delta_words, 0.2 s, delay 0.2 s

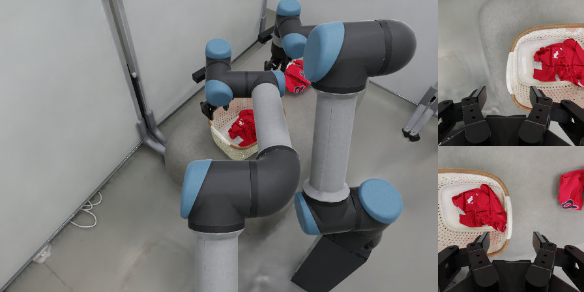R 222 1018 989, 0 100 -1, 76 1 65, 60. L -3 1015 799, 0 100 -1, 76 1 65, 59. Camera 1677, 0 84 54, 100 0 0

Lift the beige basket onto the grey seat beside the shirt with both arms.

R up 4 tipaway 1 open 1 L right 1 up 3 away 1 tipaway 0 close 1
